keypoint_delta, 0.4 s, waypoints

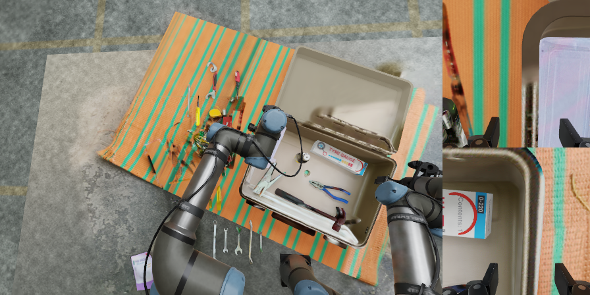R 644 874 -53, 0 100 1, 92 1 -39, 60. L 121 867 180, 3 100 8, 92 1 -39, 62. Camera 981, -8 99 13, 100 8 0

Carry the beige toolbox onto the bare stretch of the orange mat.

R500472498475499510526500488 L500476497524499490477499509
